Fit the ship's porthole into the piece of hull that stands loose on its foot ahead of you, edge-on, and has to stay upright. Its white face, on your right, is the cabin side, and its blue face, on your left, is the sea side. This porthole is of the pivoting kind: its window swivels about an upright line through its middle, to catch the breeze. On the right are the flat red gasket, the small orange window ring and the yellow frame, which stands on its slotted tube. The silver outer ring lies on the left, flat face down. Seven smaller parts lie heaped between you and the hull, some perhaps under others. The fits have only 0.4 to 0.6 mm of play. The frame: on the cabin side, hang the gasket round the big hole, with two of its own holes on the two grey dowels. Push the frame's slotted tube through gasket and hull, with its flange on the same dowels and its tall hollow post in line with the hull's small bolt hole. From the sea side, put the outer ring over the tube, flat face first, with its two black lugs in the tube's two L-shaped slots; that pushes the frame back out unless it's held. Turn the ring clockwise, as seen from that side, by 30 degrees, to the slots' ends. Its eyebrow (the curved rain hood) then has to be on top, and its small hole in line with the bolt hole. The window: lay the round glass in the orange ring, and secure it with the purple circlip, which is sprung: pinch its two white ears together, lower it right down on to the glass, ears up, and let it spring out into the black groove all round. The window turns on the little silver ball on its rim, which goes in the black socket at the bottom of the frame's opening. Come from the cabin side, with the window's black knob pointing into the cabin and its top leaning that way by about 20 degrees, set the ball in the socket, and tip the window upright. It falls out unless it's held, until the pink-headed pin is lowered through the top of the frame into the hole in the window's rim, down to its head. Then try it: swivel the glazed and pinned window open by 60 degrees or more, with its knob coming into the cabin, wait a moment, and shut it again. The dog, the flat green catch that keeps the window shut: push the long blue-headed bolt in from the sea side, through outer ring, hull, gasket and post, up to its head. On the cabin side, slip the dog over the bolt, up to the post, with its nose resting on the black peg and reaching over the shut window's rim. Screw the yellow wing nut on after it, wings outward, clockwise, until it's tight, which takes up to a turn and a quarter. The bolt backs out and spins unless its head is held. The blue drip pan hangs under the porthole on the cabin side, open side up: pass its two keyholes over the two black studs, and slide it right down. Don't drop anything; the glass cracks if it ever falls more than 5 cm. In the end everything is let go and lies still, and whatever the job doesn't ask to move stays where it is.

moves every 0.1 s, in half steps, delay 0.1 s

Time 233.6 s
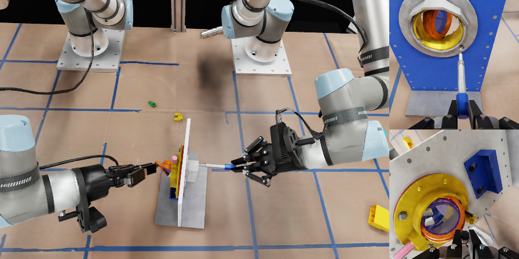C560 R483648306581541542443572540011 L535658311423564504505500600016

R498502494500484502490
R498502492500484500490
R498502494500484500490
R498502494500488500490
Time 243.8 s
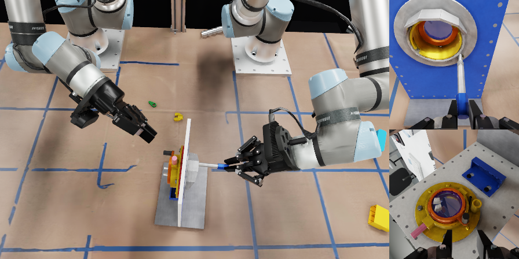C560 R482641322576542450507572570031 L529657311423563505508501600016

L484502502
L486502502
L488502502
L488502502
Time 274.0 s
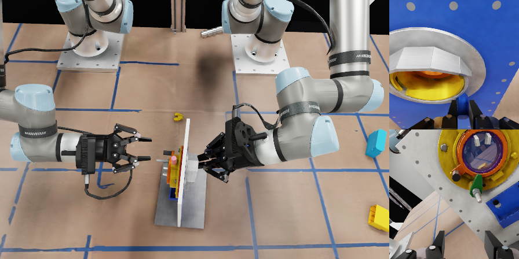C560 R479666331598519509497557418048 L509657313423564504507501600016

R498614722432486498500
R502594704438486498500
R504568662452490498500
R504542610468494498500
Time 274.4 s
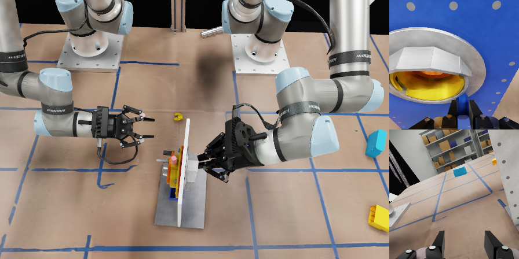C560 R478680356597521509502532405048 L509657313423564504507501600016

R504524566482496498500
R502512536492498498500
R502506518
R502504510
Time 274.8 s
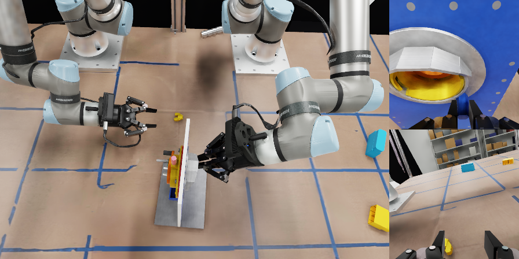C560 R479682364597521509504525403048 L509657313423564504507501600016

R502502506
R500502504
hold
hold
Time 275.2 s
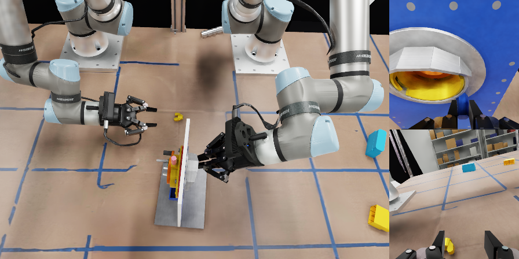C560 R479682364597521509504525403048 L509657313423564504507501600016

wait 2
R500500500498500502500
R502502502492498502500
R504502504484494502500
R506504508472490502500
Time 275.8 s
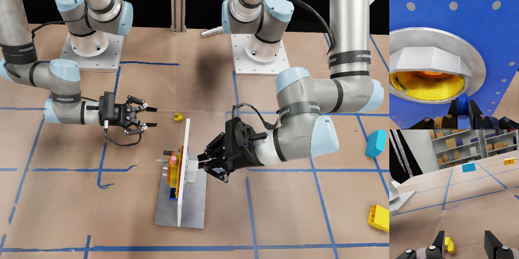C560 R479683365597521509504524403048 L509657313423564504507501600016

R508506514460486504500
R510510518448482504500
R512512522436476504500
R514514526426472504500
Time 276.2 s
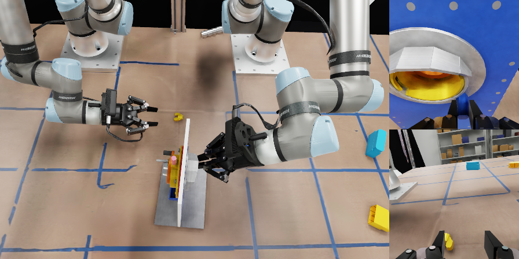C560 R480684366596524511510507401048 L509657313423564504507501600016

R514516528418468504500
R514518530408464506500
R514520530402460506500
R514520530394456506500
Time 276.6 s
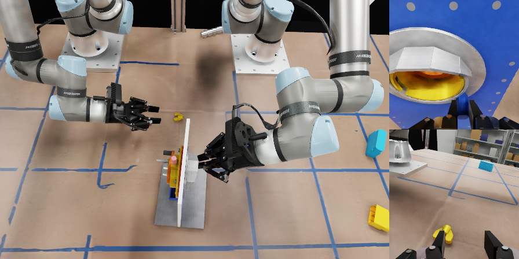C560 R481686370594531515523473407048 L509657313423564504507501600016

R514522530390452504500
R514522528384448504500
R514522528382444504500
R512520526378442504500
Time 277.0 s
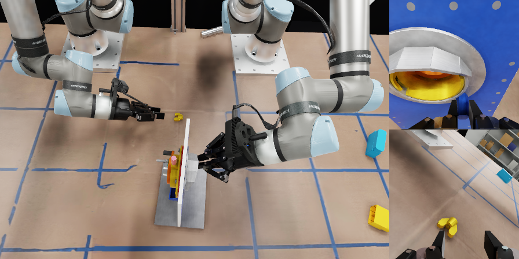C560 R483689373590540517541436434048 L509657313423564504507501600016

R512518524376438504500
R510516520376436504500
R510516518376434506500
R508514514378432506500
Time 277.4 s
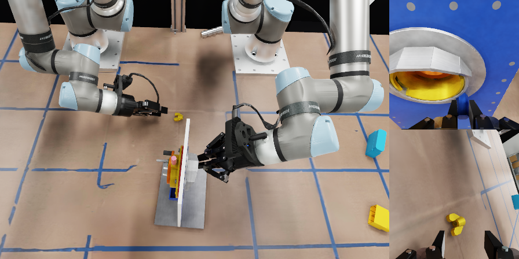C560 R484692376585550516552416486048 L509657313423564504507501600016

R508510512380432506500
R508508510384432508500
R506504508386432508500
R506502506390434508500
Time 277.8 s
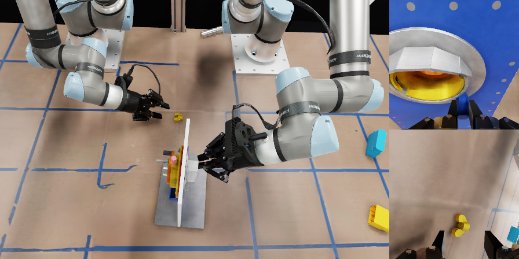C560 R485693377579560512551424541048 L509657313423564504507501600016

R506498502396436510500
R506496502402438510500
R504494500408442510500
R504492500416444510500
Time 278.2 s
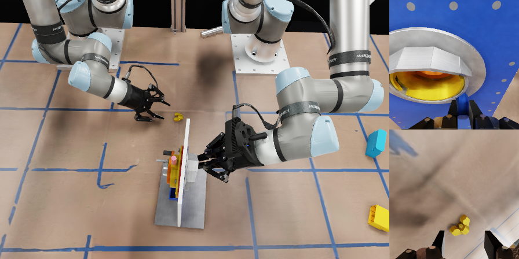C560 R485694378575566505537452580048 L509657313423564504507501600016

R504490498422450510500
R504490498432454510500
R504488498440460510500
R504490498450466508500
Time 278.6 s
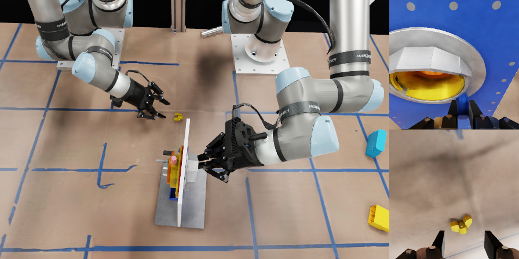C560 R486693377572570499520481596048 L509657313423564504507501600016

R502490498460474506500
R502492500472480504500
R502494500482488502500
R502496500488492502500
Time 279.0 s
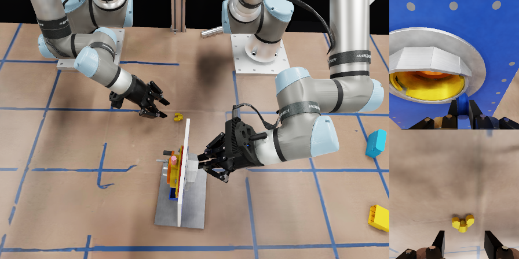C560 R486692377570571495510497599048 L509657313423564504507501600016

R502498500494496500500
hold
hold
hold
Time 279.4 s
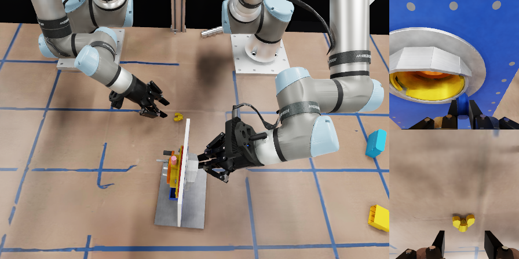C560 R486692377570571495508499600048 L509657313423564504507501600016

hold
R510506502
R518514502
R526522500
R530528498502502500500
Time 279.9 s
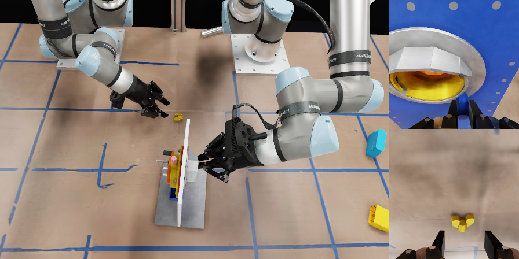C560 R487692378570571495508500600048 L509657313423564504507501600016

R534532496
R534532496
R534534496502502500500
R534534496
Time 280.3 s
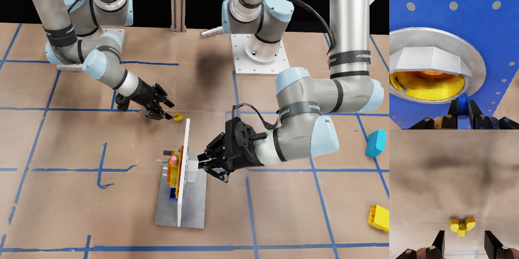C560 R491696377570571495508499600048 L509657313423564504507501600016

R526526496
R520522496
R516516496
R514514496
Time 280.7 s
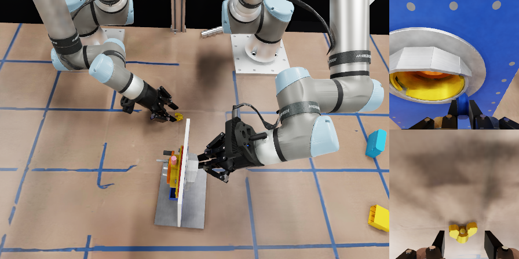C560 R494699377570571495509499600048 L509657313423564504507501600016

R512512496
R508510498
R506506498
R502504498
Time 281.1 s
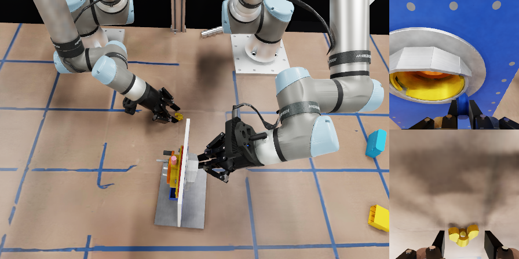C560 R496701377571571495509499600048 L509657313423564504507501600016

R502502498
R500502496500502500460
R500500496500502500460
R500500496500502500460
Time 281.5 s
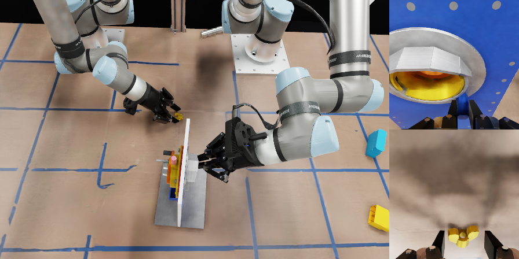C560 R496701377571571495509499600048 L509657313423564504507501600016

hold
R500500498500500500464
R500500500500500500465
R500496500500500500465
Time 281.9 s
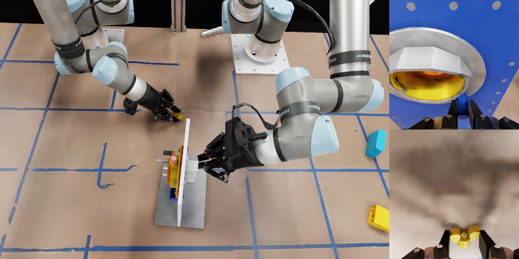C560 R496701377570571494510499600036 L509657313423564504507501600016

R500490502
R500478502
R500466502
R500458502
R500454502
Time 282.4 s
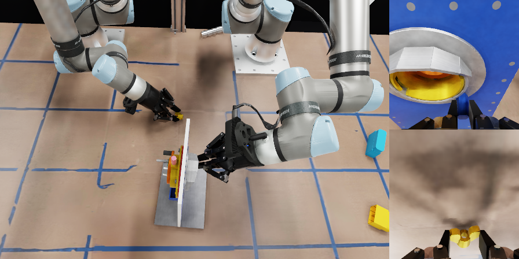C560 R496698377570571494510499600036 L509657313423564504507501600016

R500452502
R500452502
R500464502
R500474502
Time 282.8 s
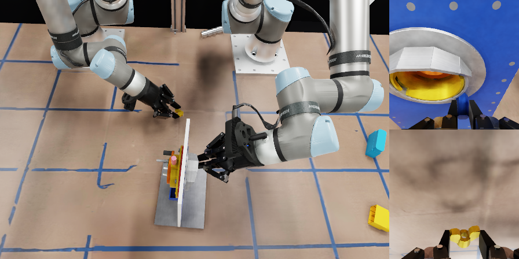C560 R496693377570571494510498600036 L509657313423564504507501600016

R500486500
R500492500
R500496500
hold
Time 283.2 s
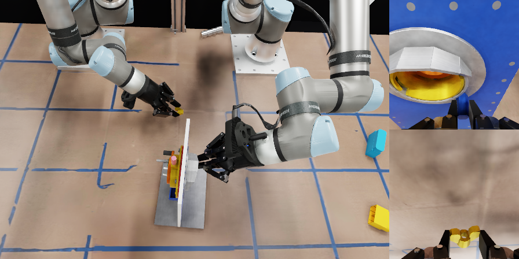C560 R496691377570571494510498600036 L509657313423564504507501600016

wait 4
R498500494
R496498478
R492496452502498502490
R484492420504498504490
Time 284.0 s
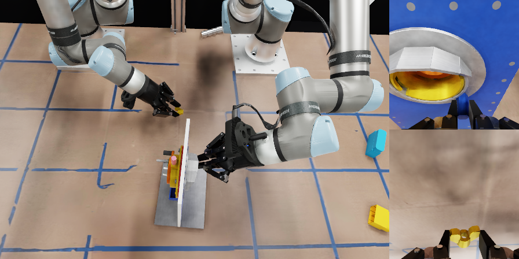C560 R496691375570571494509499600036 L509657313423564504507501600016

R476486390506498506490
R468476364506500506490
R458464344508500508490
R448450330508498508490
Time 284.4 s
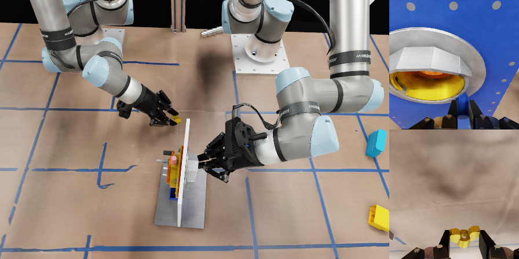C560 R493689362569572497509497600036 L509657313423564504507501600016

R436436324510498508490
R428422324510498508490
R420410330512498506490
R414400342512498506490
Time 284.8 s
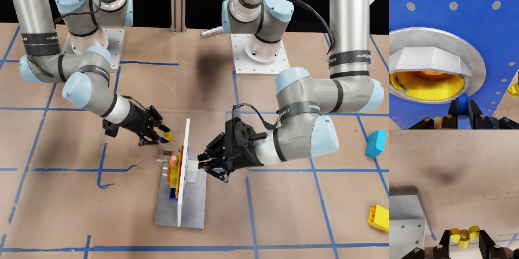C560 R486681341566575500508493599036 L509657313423564504507501600016

R412392358512496504490
R414390378510496504490
R420392398510496504490
R428402418508498502490
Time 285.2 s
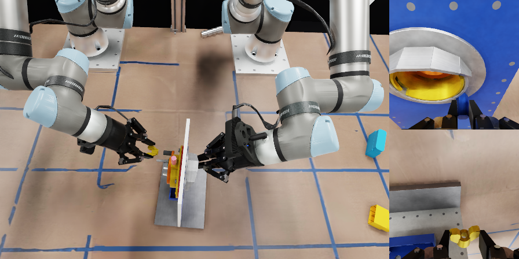C560 R476668324565576504507489599036 L509657313423564504507501600016

R440418438508498502490
R454438456
R470462472
R482478484
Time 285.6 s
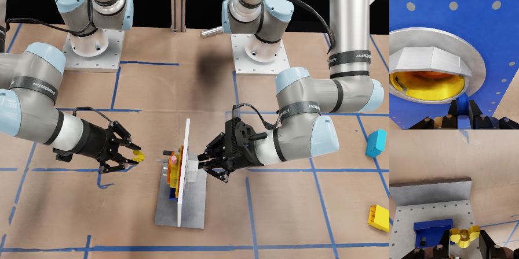C560 R469658317564576507506486599036 L509657313423564504507501600016

R490490492
R494498496
R496502498
R498502498
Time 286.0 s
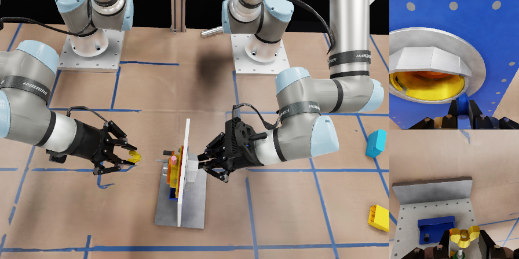C560 R468656316564576507506486599036 L509657313423564504507501600016

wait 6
R504500500
R508500500
R516502500
R526502498
R534502498
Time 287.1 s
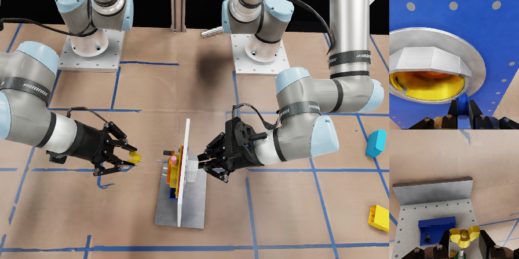C560 R469657316564576508506485599036 L509657313423564504507501600016

R538502498
R540502498
R542502498
R532500498
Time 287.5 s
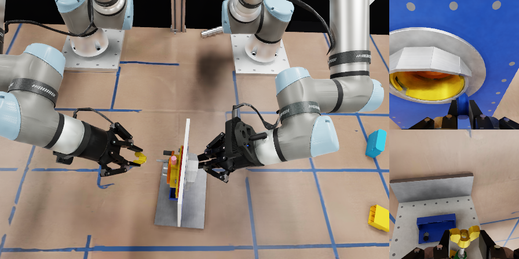C560 R473657315564576508506485599036 L509657313423564504507501600016

R532500498
R530500498
R526500498
R524500498
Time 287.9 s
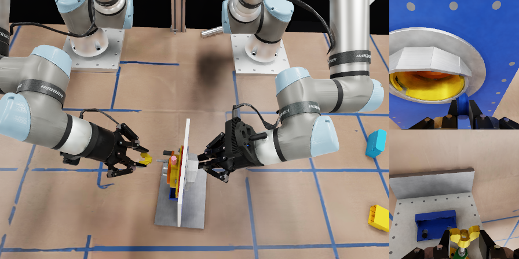C560 R477658315564576508506485599036 L509657313423564504507501600016

R520500498
R520498498
R518498498
R520498500
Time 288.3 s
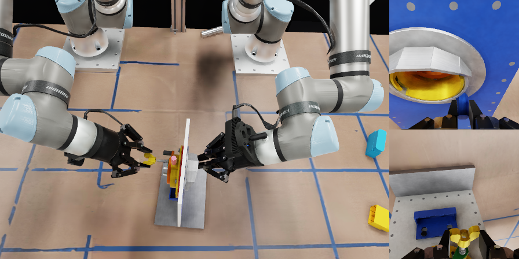C560 R479658315564576508506485599036 L509657313423564504507501600016

R520500500
R516500500
R516500500
R516500498
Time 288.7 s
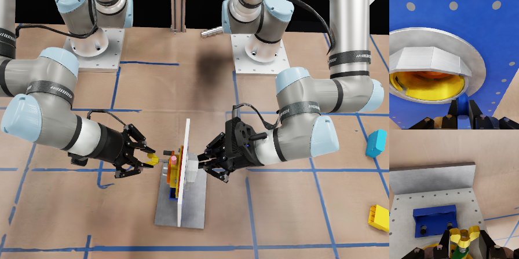C560 R481658315564576508506485599036 L509657313423564504507501600016

R512500498
R512498498
R512498498
R510498498
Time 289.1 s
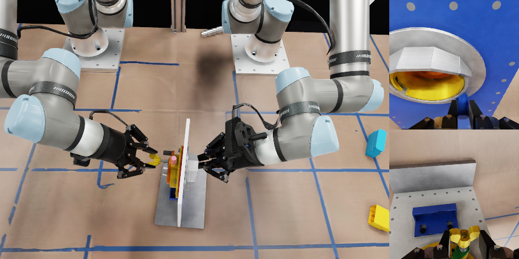C560 R482658315564576508506485599036 L509657313423564504507501600016

R512498500
R512498500
R510498500
R510498500
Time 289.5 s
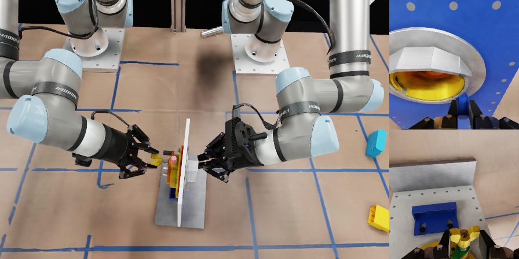C560 R483658315564576508506485599036 L509657313423564504507501600016

R508500500
R508500500
R508500500
R510498498
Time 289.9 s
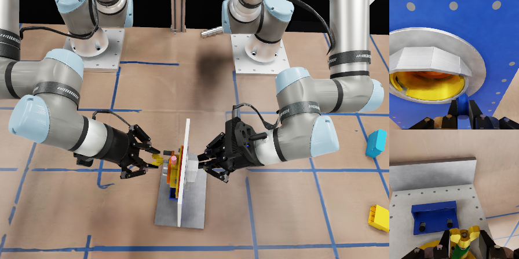C560 R484658315564576508506485599036 L509657313423564504507501600016

R508498498
R508498498
R510498500
R510498500
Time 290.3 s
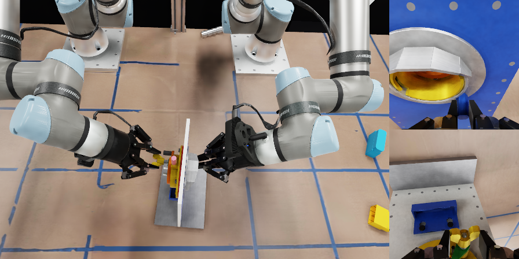C560 R484658314564576507506485599036 L509657313423564504507501600016

R510498502
R510500502
R506500502
R508500500
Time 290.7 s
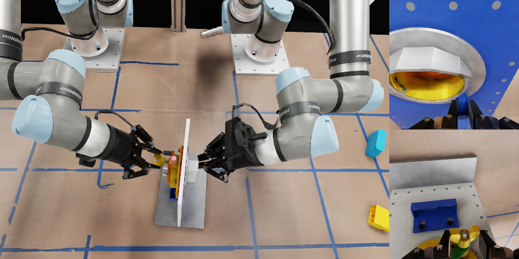C560 R485658314564576507506485599036 L509657313423564505507501600016

R508500500
R506500500
R506498500
R504498500
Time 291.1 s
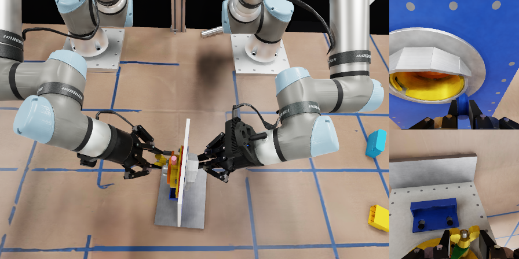C560 R486658314564576507506485599036 L509657313423564505507501600016

hold
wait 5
R498500500500500500517
R496500500500500500517
R496500500500500500517
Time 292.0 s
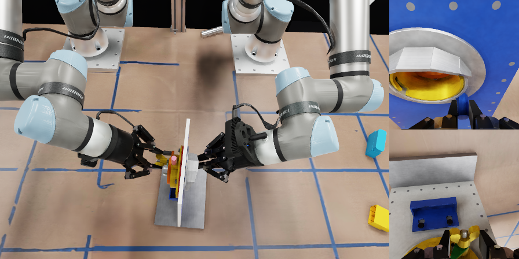C560 R486658314564576508506485599036 L509657313423564504507501600016

R496500500500500500517
R496500500498500496514
R496502500498502490500
R496502502494502474500
